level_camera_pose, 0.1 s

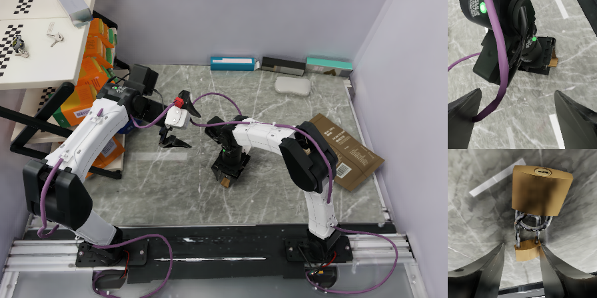R 47 926 442, 3 100 -1, 88 -3 -48, 44. L -55 692 475, 90 43 -9, -25 33 -91, 88. Camera 943, 4 86 52, 100 -4 0
R512732360503600499588497452044 L486673369590543491475533409088

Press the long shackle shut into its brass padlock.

R514724362506600501587496451045 L486673369590543492475533409088
